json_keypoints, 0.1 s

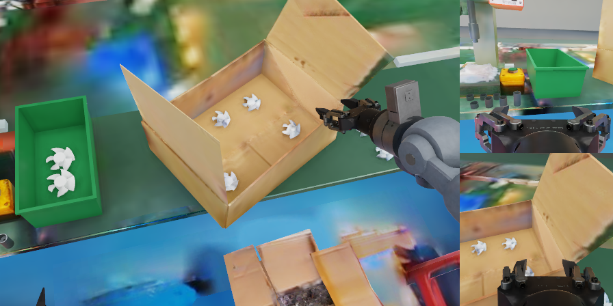R 626 -464 152, 78 10 -62, 14 -99 2, 60. L 411 203 74, 94 -16 -31, -16 -99 3, 103. Camera 157 -76 850, 49 -18 -85, -25 -97 6
{"right": {"points": [532.3, -476.1, 226.1, 620.2, -424.5, 151.2, 631.7, -503.7, 152.9]}, "left": {"points": [299.0, 222.5, 111.4, 401.4, 142.2, 76.0, 421.4, 263.7, 72.3]}}

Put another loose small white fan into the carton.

{"right": {"points": [492.0, -527.2, 213.3, 580.6, -472.0, 140.2, 592.9, -556.9, 141.4]}}
